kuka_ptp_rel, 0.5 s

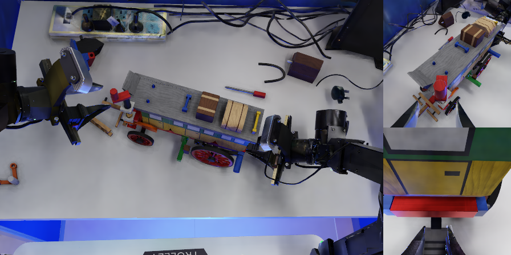R joints -6 94 33 -5 -59 -66, 279 -187 42, 27 83 -49, 95 -31 0, 22. L joints -9 73 60 -32 47 39, 311 129 236, 34 -80 -50, -92 -39 -1, 40. Camera -4 10 856, 38 -7 -92, -4 -100 6

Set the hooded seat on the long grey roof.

R: GRIP(0.0)
L: PTP_REL {A1 0.55, A2 -0.33, A3 0.20, A4 -0.98, A5 0.38, A6 0.59}
L: GRIP(39.7)
